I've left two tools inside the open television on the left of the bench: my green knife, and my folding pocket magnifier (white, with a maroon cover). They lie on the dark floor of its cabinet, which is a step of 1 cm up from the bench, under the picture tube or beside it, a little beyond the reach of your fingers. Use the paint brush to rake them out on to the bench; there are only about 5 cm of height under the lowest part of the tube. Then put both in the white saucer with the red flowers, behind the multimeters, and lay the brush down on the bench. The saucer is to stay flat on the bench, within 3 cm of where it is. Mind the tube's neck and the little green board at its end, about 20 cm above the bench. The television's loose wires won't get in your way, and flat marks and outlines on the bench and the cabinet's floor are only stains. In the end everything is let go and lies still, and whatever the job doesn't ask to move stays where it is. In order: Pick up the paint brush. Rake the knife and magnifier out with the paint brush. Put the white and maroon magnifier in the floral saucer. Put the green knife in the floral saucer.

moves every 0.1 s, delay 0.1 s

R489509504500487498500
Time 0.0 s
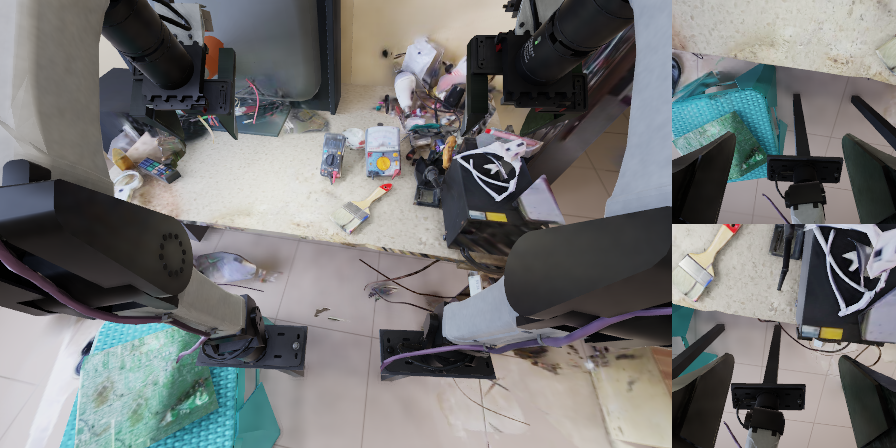C556 R557566332501586550600500497087 L443569336499589546600501498087

R477517507500474497500
R465535514496458495500
R458543519496447495500
R456546520496441494500
R456549521496438494500
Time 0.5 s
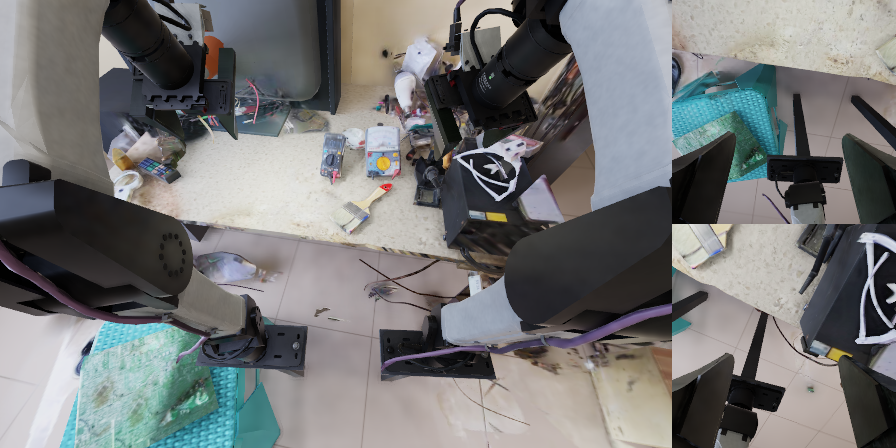C556 R544582336483592536587497549087 L443569336499589546600501498087

R456549520496437494500
R456549518496436494500
R459545517496436493500
R462544515495436492500
R464545513494437492500
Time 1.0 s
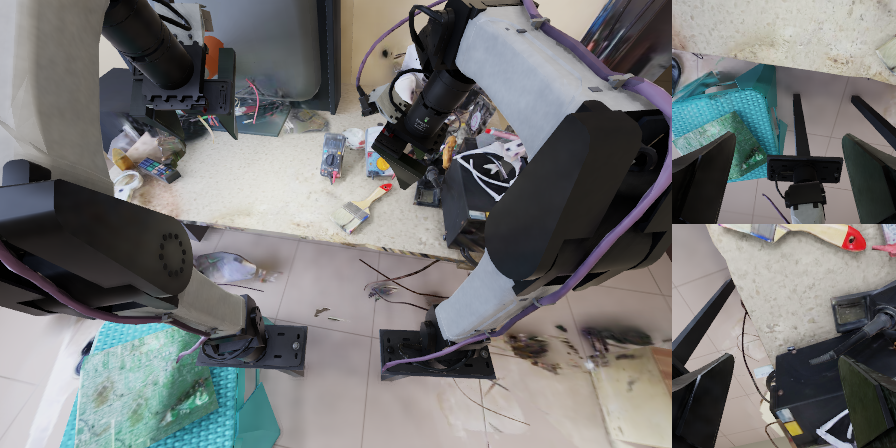C556 R530600342474596512533497594087 L443569336499589546600501498087

R465545511493437492500
R467550509494440494500
R469555508495441494500
R473556506497447497500
R476559501497452498500
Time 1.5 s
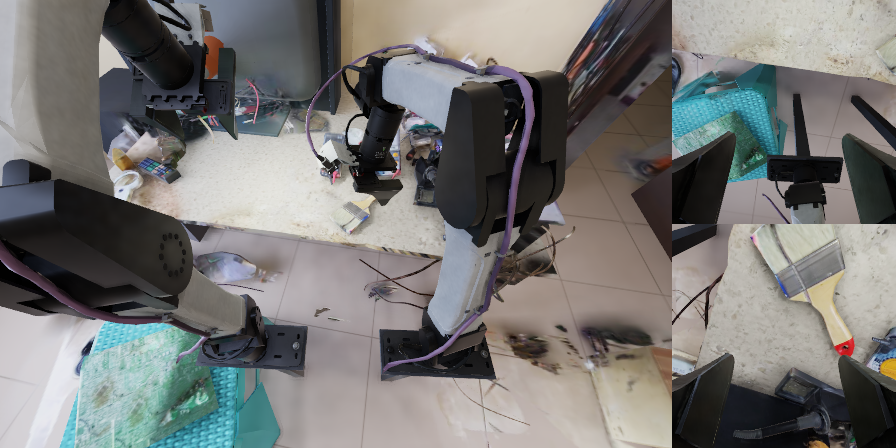C556 R515621347482598488461504592087 L443569336499589546600501498087

R483550498497462499500
R487540498498470499500
R493523498498481499500
R497513496498489499500
R499503501500495500500
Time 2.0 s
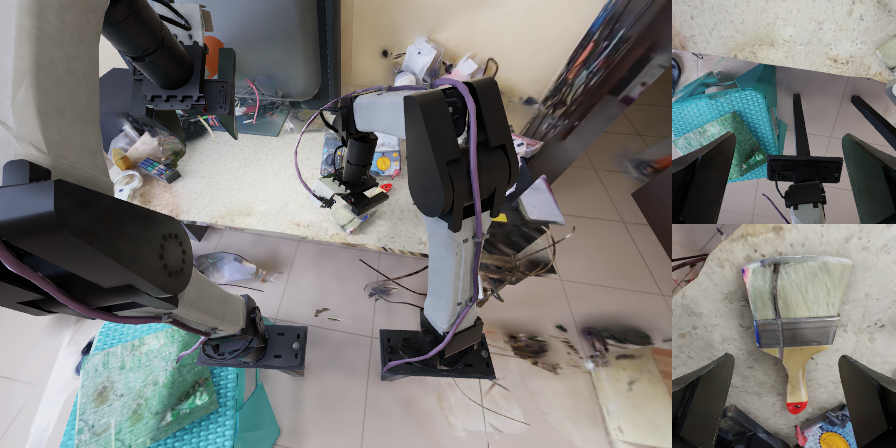C556 R509634348486598483433503574087 L443569336499589546600501498087

R499497506502499502500
R500497504
R500497500
R500497497
R500497496
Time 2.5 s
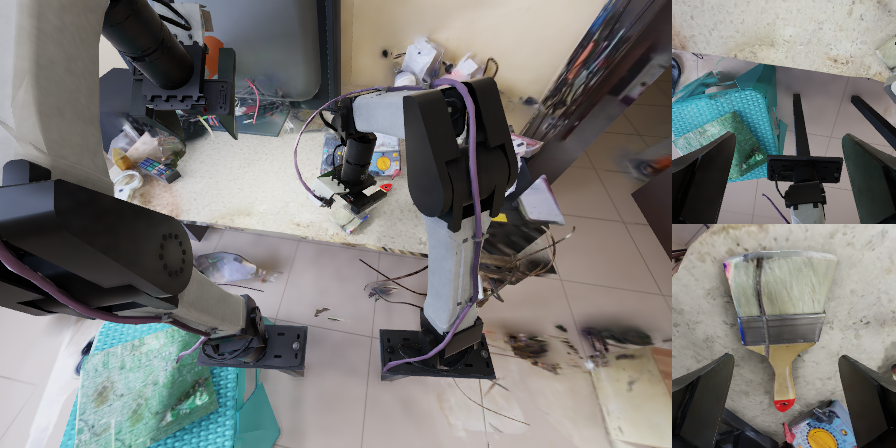C556 R508634350485598487432499573087 L443569336499589546600501498087

R500497495
R501497495
R501497495
R501497495
R501497495
R501497495
R501497495
R501497495
R501497495
R500497496
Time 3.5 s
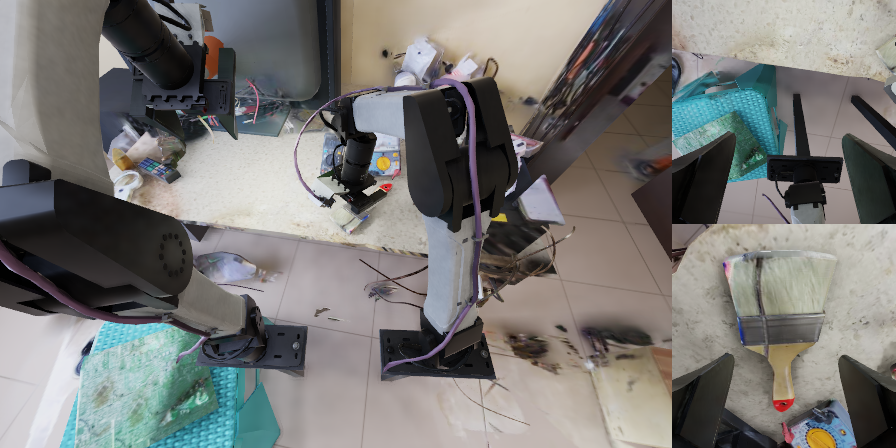C556 R508634350485598486431500573087 L443569336499589546600501498087

R500498497
R500498498
R499498498
R500498498
R500498498
R499498498
R499498498
R499498499
R499498499
R499498499
R499498498
R500499498
R496508495
R492517492498501503500
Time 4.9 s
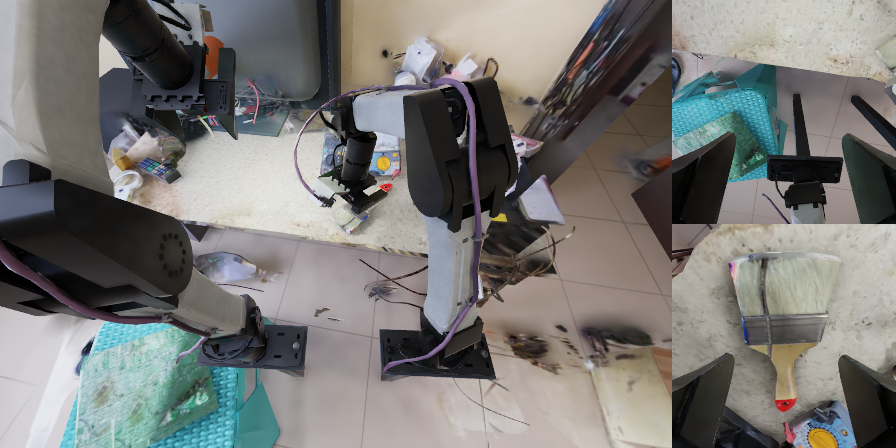C556 R508634350485598485431501573087 L443569336499589546600501498087

R491526490497502502500
R493534489497502502500
R494533493
R494532495499502500500
R495527497
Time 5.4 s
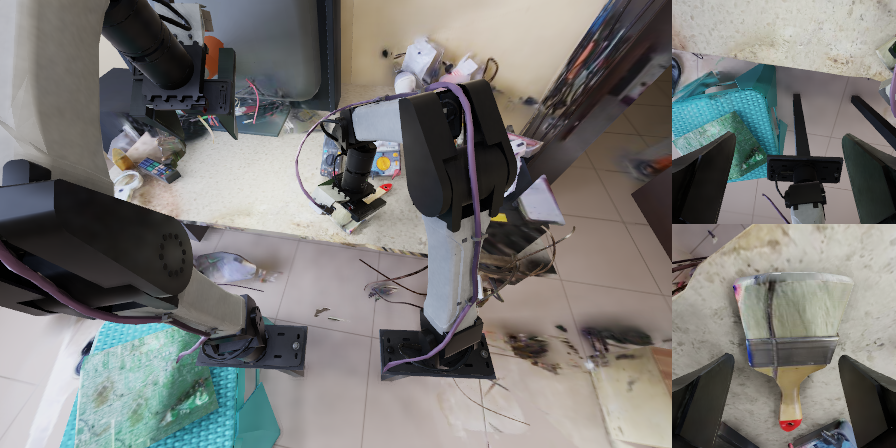C556 R507641347484597484432501573087 L443569336499589546600501498087

R496523497
R498514500501501499500
R500506503502500499500
R501506502502500499460
R501506501501500499460
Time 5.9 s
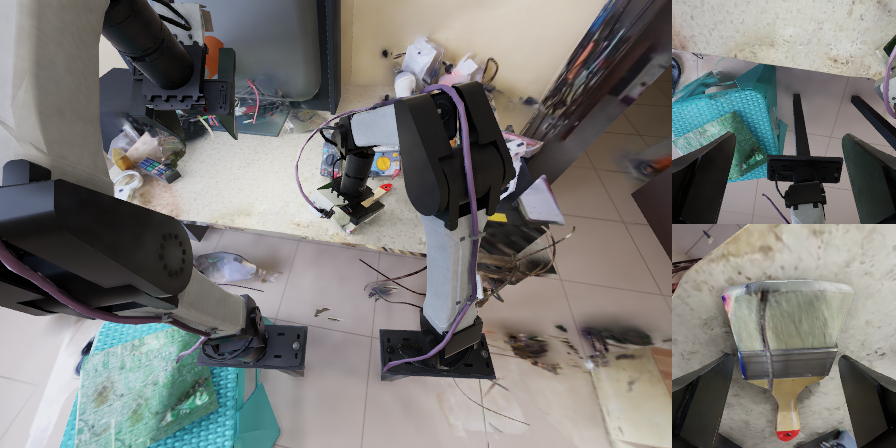C556 R507642348483597485432500573073 L443569336499589546600501498087

R501506501501500498460
R501506501501500498460
R501506501501501499460
R501506501
R501506501
R496491498
R492475496502501500490
R488465493500507500490
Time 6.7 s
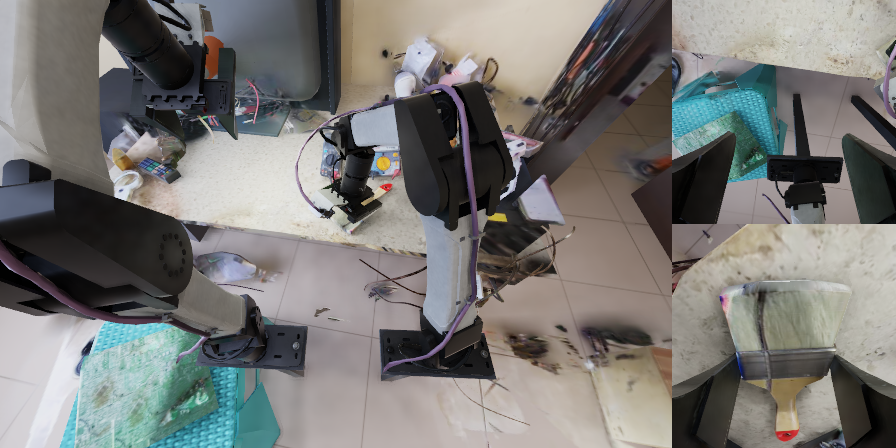C556 R506641347484597484432500573073 L443569336499589546600501498087

R485455490498513501490
R486463487493527498490
R489476482486538496490
R498486482480555494490
R505492485476568493490
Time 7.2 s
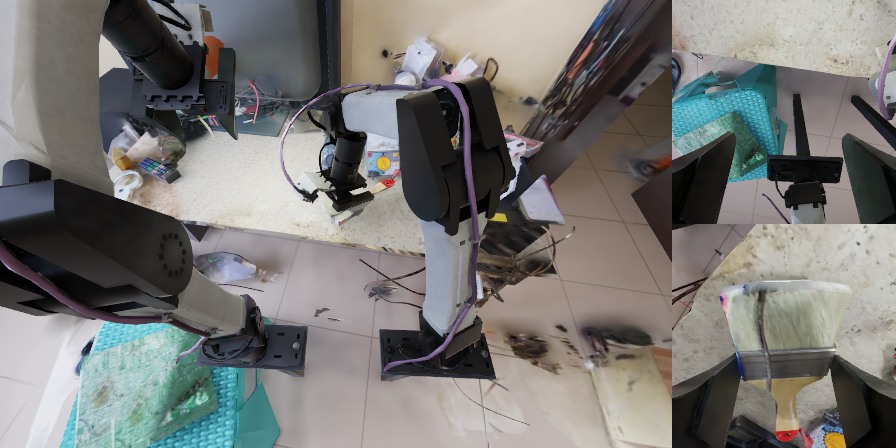C556 R501630347480597485456505590073 L443569336499589546600501498087

R507497487473576492490
R507496488471581491490
R503493491470583490490 L506504503506506497500
R498490493469583490490 L512507505513512494500
R495489497467583490490 L521511508521521491500
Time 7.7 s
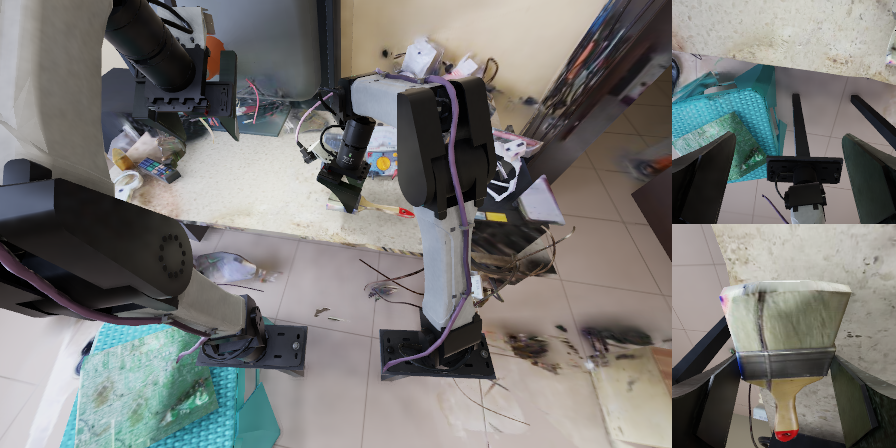C556 R504628347472594481546530584073 L444573336503589545600499495087

R494488499466583491490 L527506513530526488500
R493488505464583491490 L531503518536530487495
R491487509462583491490 L534502522538533487495
R490487516461581492490 L535502524539534487495
R490488519459580492490 L535500524539535486500
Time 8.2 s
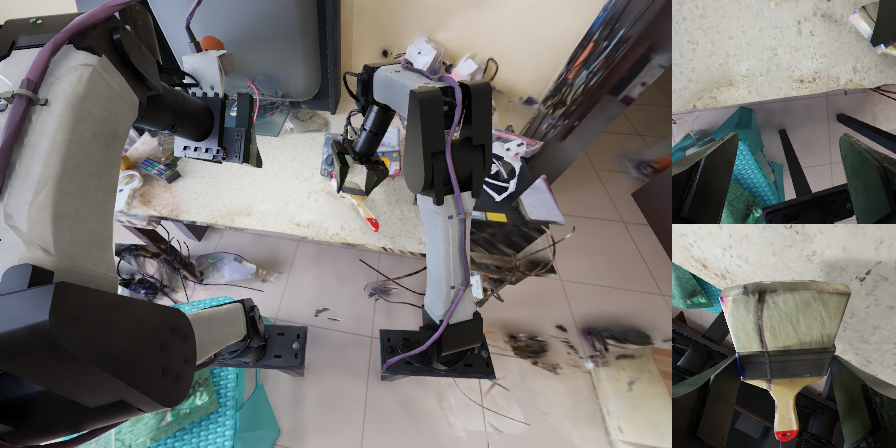C556 R504623353462591481593537495073 L454584336534570562592487464082

R490489520459575493490 L535499521540535486500
R491491521460570494490 L535496518541535486500
R492493516465557496490 L536499516540535486495
R493495513470547497490 L535501515539534485495
R494498507478531499490 L537499514535532486495
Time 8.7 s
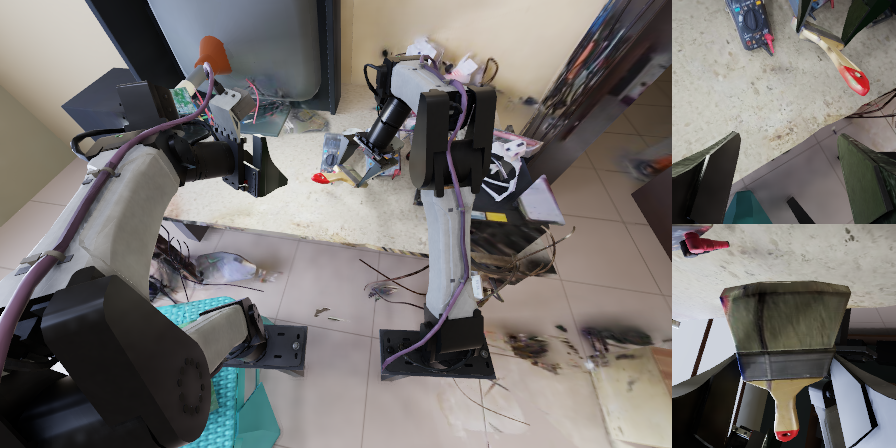C556 R503619362454587481560514421073 L466596340569537562570487430077

R495500503485519500490 L538499512531530487500
R496501501493509500490 L536495516527522491500
R497501500498503499490 L535492519523515494500
R497501500 L532488521518509497500
R498501500 L530486522514505498500
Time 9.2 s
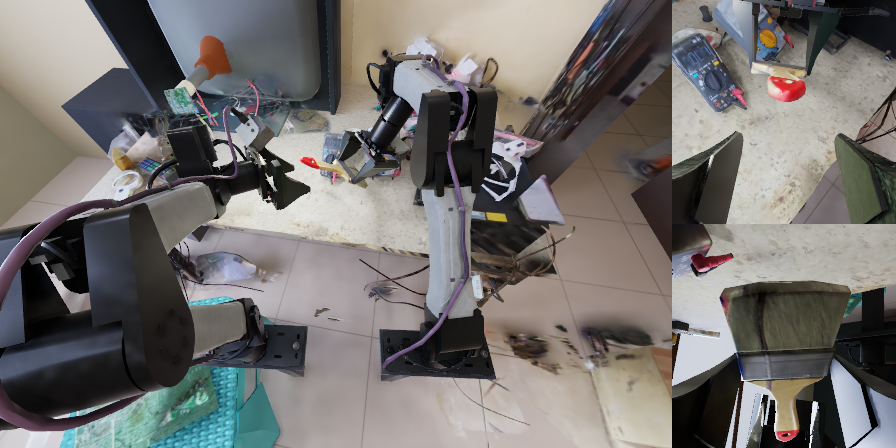C556 R503619363453586481550508414073 L479602346586515549550498414075

L523481522512501499500
L517481522510499500500
L508484517507498500500
L503486513505498500500
L500489508503498500500
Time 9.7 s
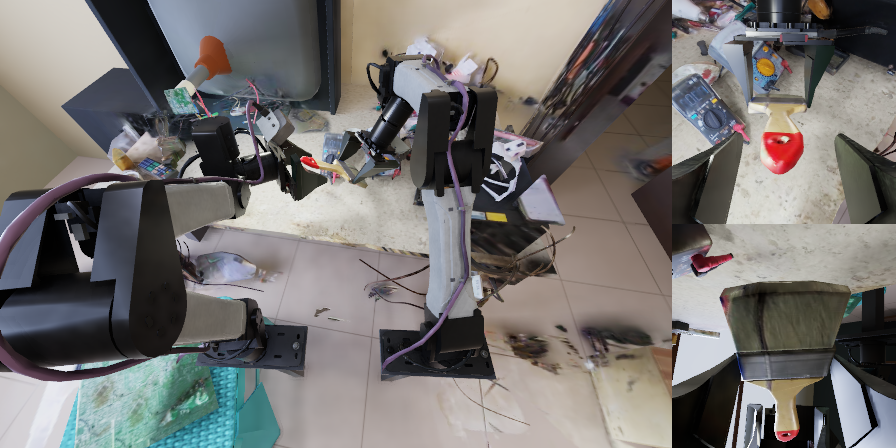C556 R502619363453586481549508413073 L486600350587511548548505412075

L499491503
L499491503
L499491503
L499491503
L499491503
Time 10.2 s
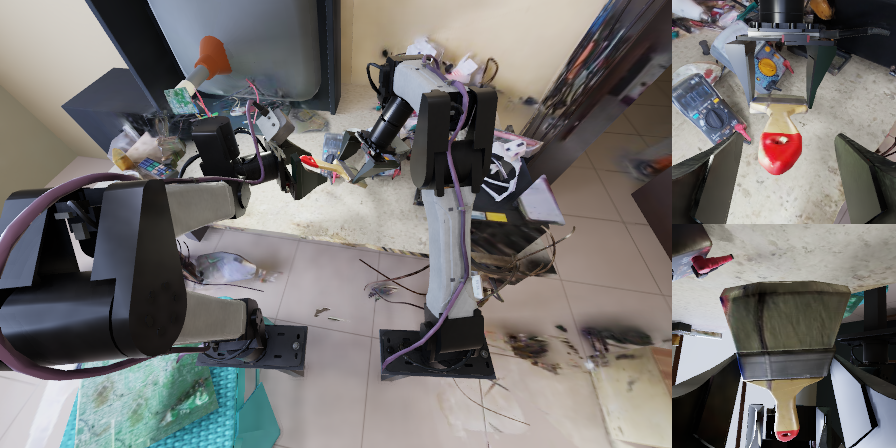C556 R502619363453586481548507413073 L486600350587511549548504413075

L500491503
L500492503
L500492502
L499492502
L500492502
L500492502
L500492502
L500492502
L500492502
L501488506505500501488
L503486510507500501488
L503486510506500502485
L503488508505500502491
L502493505503501501494
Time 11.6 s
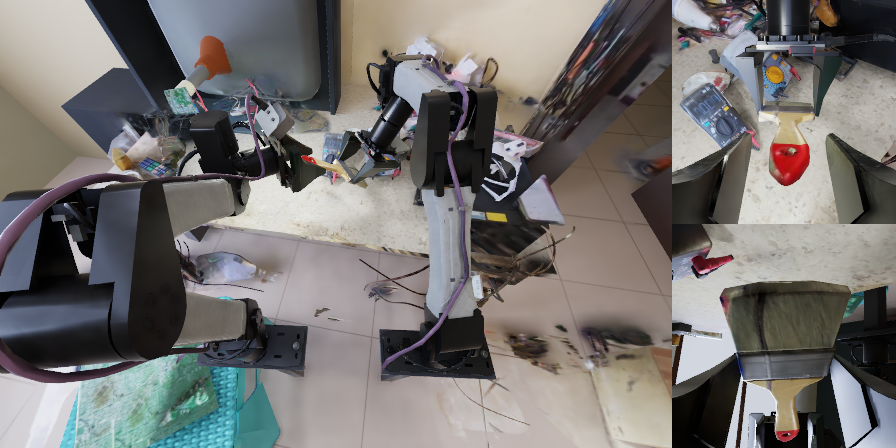C556 R502619363453586481548507413073 L486596353586509550549510413056

L502497503
L501504499499501500500
L500509496496501500500
L500509496496501500460
L500508497496500500460
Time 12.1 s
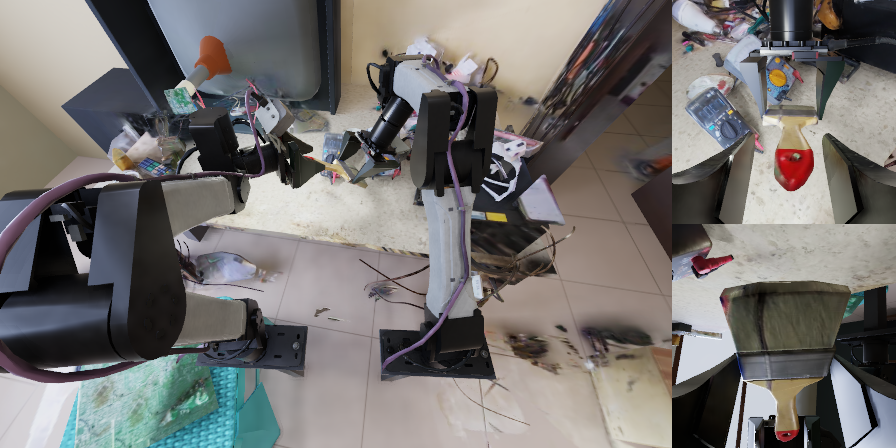C556 R502619363453586481548507412073 L486595352587509549548509413035

L500509497496500500461
L499508499497499500469
L499508499497499500469
L499508499497499500469
L499508499
L499508499
L499508499
L499508499
L499508499
L499507499
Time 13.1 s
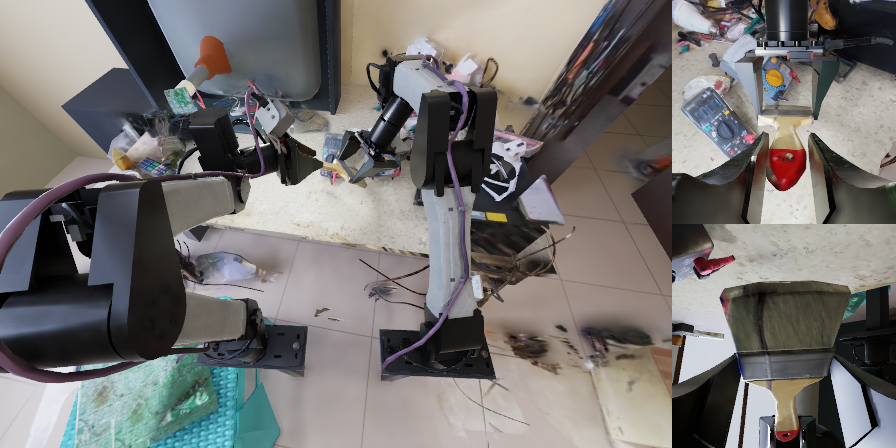C556 R502619363453586481548506412073 L486596352587509549548509413032

L500507499
L500506499
L500506499
L499506499
L499506499
L500506499
L500506499
L500506499
L499506499
L500506499
L500506499498500500514
L500506499498500500508
L499506499498500500506
R499498500 L500505499
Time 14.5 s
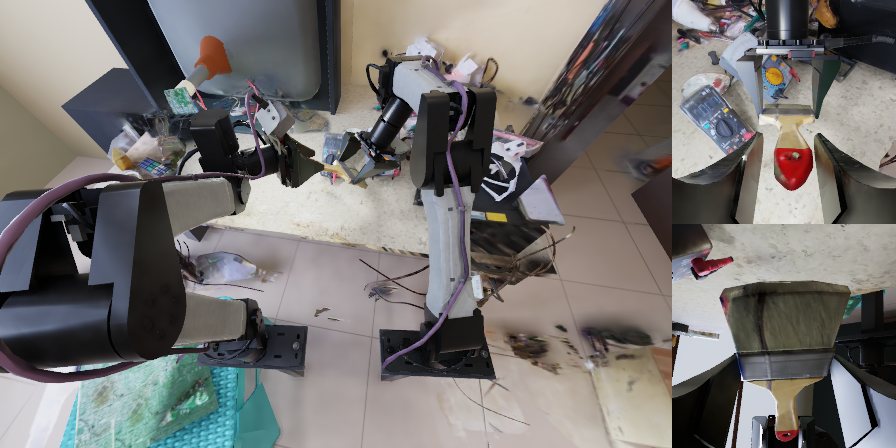C556 R503620363454587481550507414073 L486596352587509549549508413040

R499498500 L500504500
R499498500 L500504500
R499498500 L500504500
R500495499498502500490 L500504500
R501492499497503501490 L501504499
R500493500498503501490 L500504500
R498495500498503500490 L500504500
R498497500498503500490 L500504500499500501460
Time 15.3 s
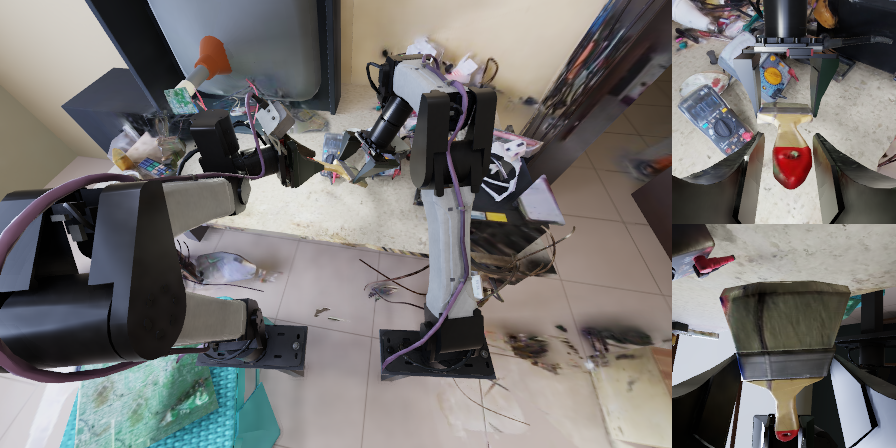C556 R503619363454587481550508414073 L486596352587509549548507413036

R498497500498503500490 L501504500499500501460
R499497499 L499503501499499501469
R499497499 L499503501499499501469
R499497499 L498503502499499501469
R499497499498502500515 L499504501
R498497499498502500515 L499503502
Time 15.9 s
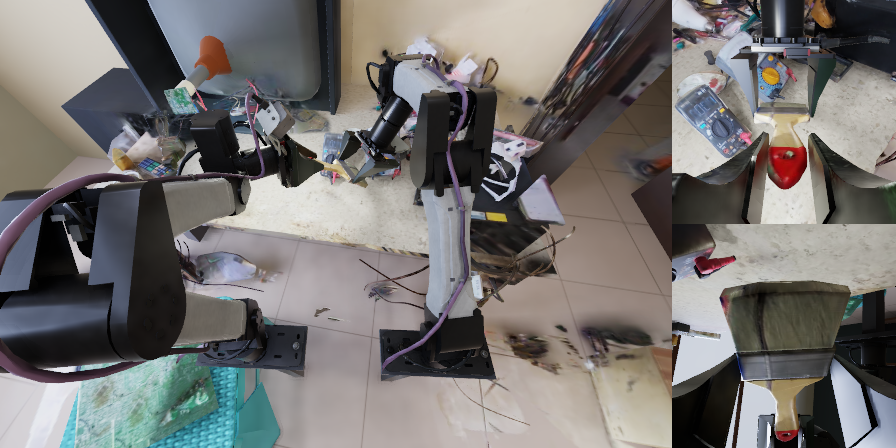C556 R503619363454587481550508414073 L486597351587509548548507412032

R499497499498502500514 L499503501
R499497501 L499502500
R499497502
R499497502
R499497503
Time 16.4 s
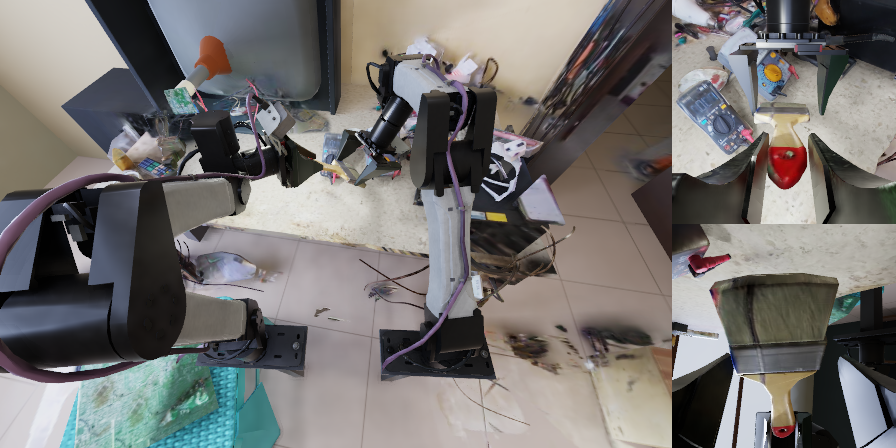C556 R503619362454586480550507414087 L486597352586510550549506413032

R503477505503506503500
R508457507506509505500
R519449504512506503500
R529442501517503500500
R536437499527495497500 L490495502503499497490
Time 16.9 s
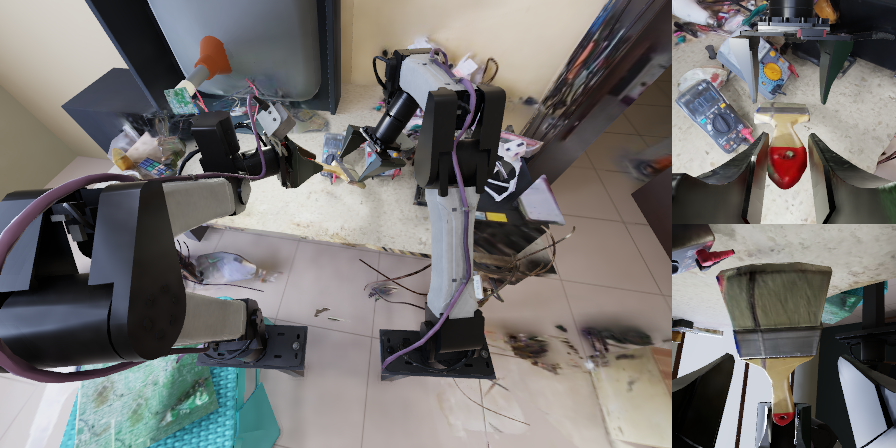C556 R508611364452587487547513413087 L486598352586511549549507413032

R541440497533489494500 L478492503505497495490
R546447489535482488500 L457490506506490494490
R551453485536479484500 L444490507506486494490
R554457483536476480500 L437487510507484495490
R555458482536475477500 L435486512508484496490
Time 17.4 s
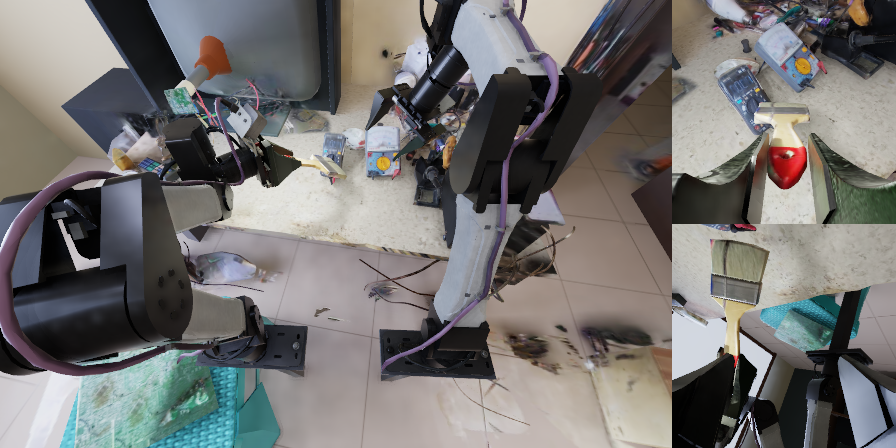C556 R527589356464592515570537439087 L464596356574503567566507426032

R556459481534475474500 L431487517508482497490
R556460479533475471500 L427487521508479497490
R556460477531476468500 L427489522509480497490
R556461475529477466500 L426487523510480498490
R552462477526479466500 L425488524510480499490
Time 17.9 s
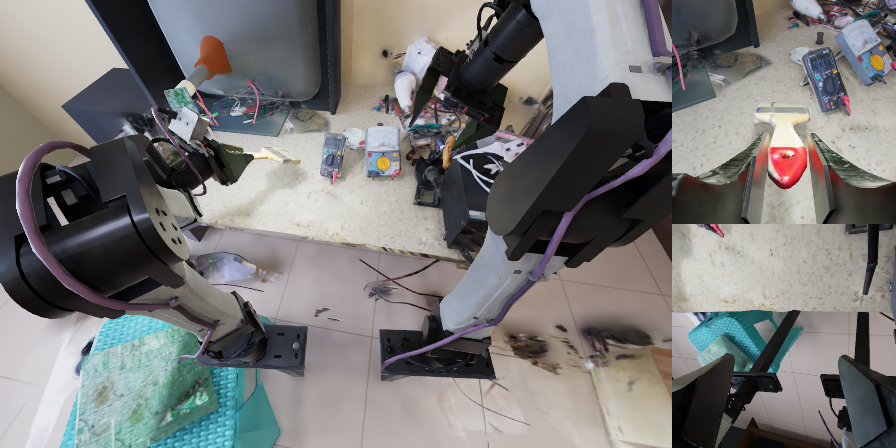C556 R545575343483592536592528473087 L438599362556498583583504444032

R549465479523482467500 L425488523510479499490
R540471486519486472500 L424488523510479499490
R533476492515489476500 L424491522509478498490
R523483502512494483500 L423492522509478498490
R516488509510498489500 L423493521509478498490
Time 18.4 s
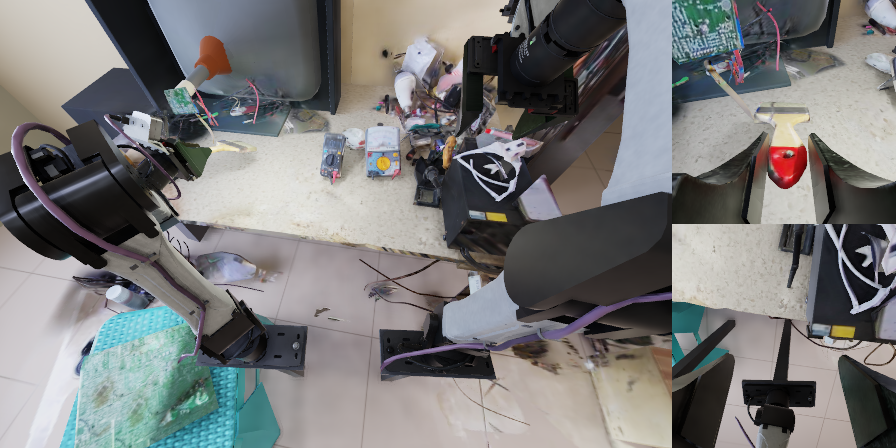C556 R557566332500587549600502497087 L410601370533492594594503467032

R506495507506500496500 L423496520507478497490
R498498504503501501500 L425501519505478495490
R498497504503502502500 L438499515504481495490
R498497504503503502500 L450498511504484496490
R500496506504503501500 L468498506503489496490
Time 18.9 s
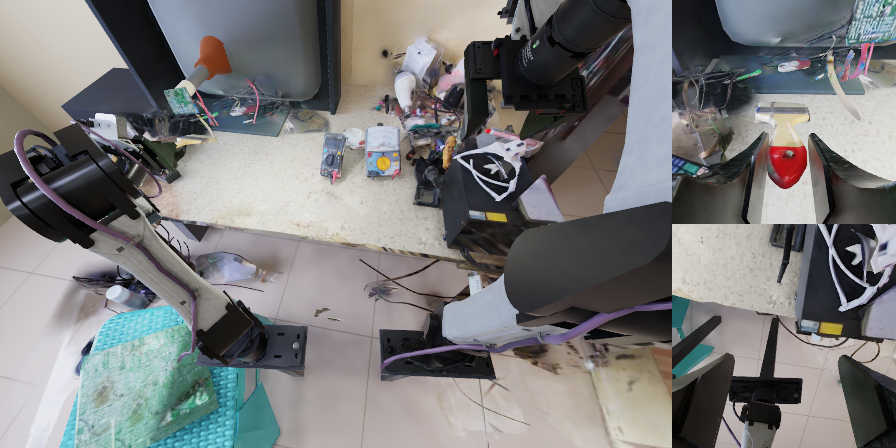C556 R557567331501588547600499499087 L386603377511488599599501489032

R500496508505503501500 L479497503502493497490
R501495509506503501500 L492497501501497498490
R501495509506503501500 L501495501501500500490
R500495509506503501500 L501495501
R500495509506503501500 L500495501
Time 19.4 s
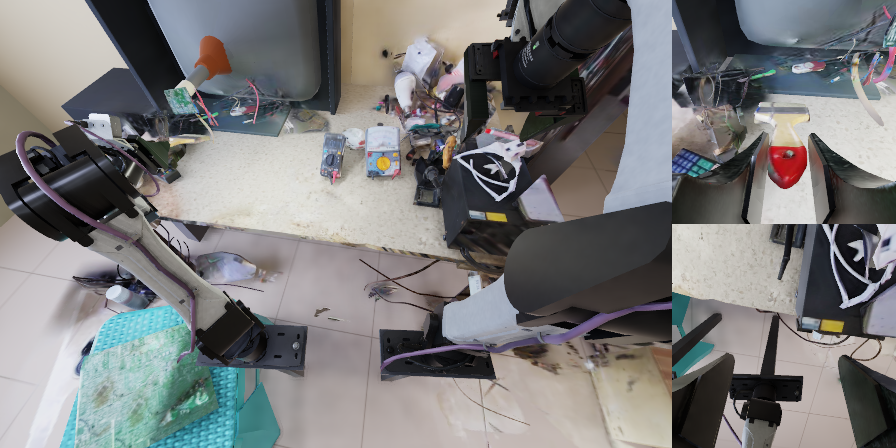C556 R557567330501589546600500499087 L384604378508488599600500491032

R500495509506503501500 L499495500
R500495509506503501500 L499495500
R500495509506503501500 L499495500
R500495509506503500500 L499495500
R501495509505502500500 L499495500
R501495507505502500500 L500495500
R501495506504502500500 L500495501
R501495506504502500500 L500495500
R501495505504501500500 L499495500
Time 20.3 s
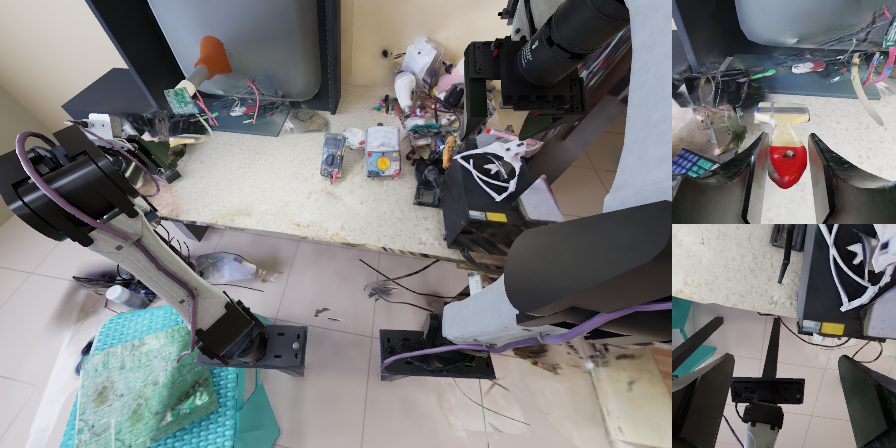C556 R557567331501588547600500498087 L384604378508488599600500491032

R501495505504501500500 L499495500
R501495505504501500500 L500495500
R500495505504501500500 L500495500
R500495505504501500500 L499495500
R500495505504501500500 L499495500
R500495505504501500500 L500495500
R500495505504501500500 L500495501
R500496505504501500500 L500495500
R500496503503501500500 L499495500
R500497501 L499495500
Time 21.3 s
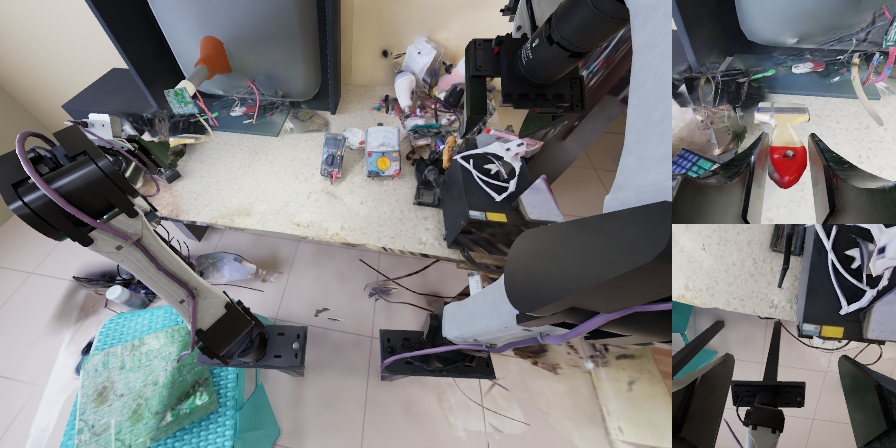C556 R557566332501587550600500497087 L384604378508488599600500491032

L499495500
L500495500
L497501517501498500490
L496507534502496500490
L491509554503493500490
L492517567503491498490
L489519571503489497490
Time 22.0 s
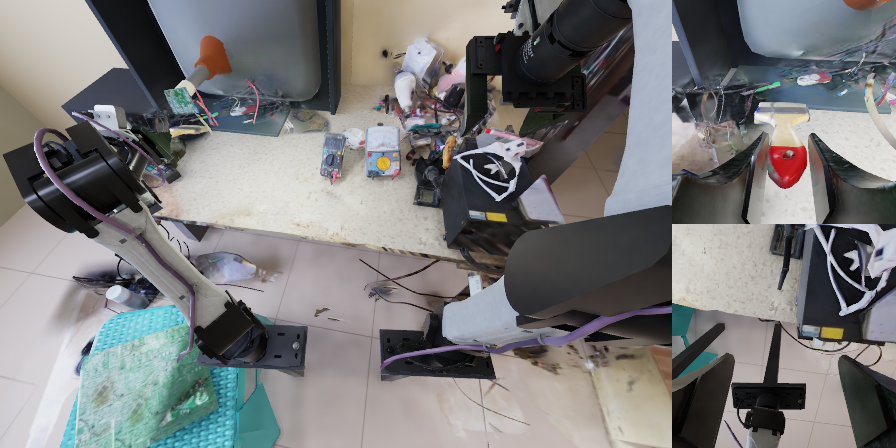C556 R557566332502586550600500496087 L383604394506483598600501494032

L485518570503487497490
L482516563502486497490
L481516558500487497490
L482517552498489498490
L483518549497490498490
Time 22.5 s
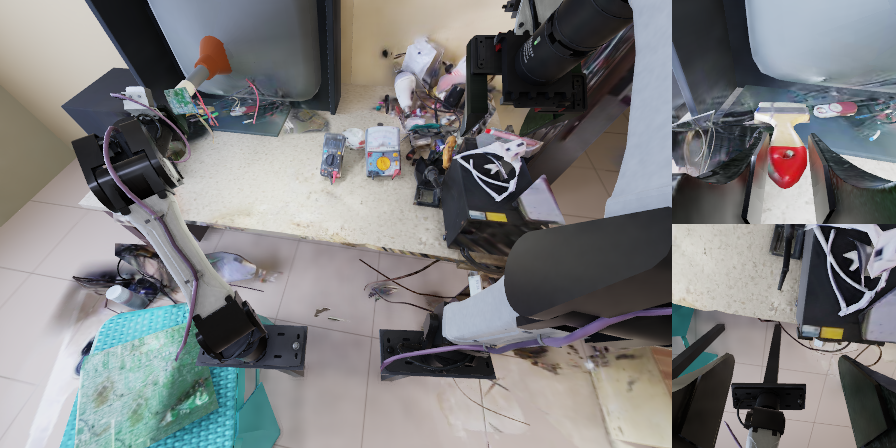C556 R557566332502586550600500496087 L380606417496478598600499503032

L485521546495492498490
L487523544494493498490
L491524535494494498490
L493524527494495498490
L496523516494496499490
